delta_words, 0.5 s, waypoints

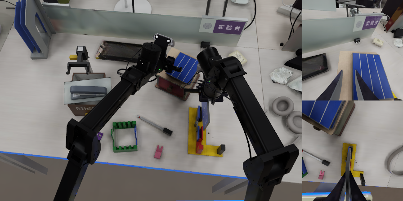R 186 776 391, 1 99 16, 100 -1 -2, 5. L 61 790 575, 49 52 70, 86 -14 -50, 26. Camera 953, -1 90 44, 100 1 0

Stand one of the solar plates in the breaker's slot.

R down 20 near 6 tipnear 4 cw 4 tipleft 1 close 5 L left 1 tipright 1 close 1
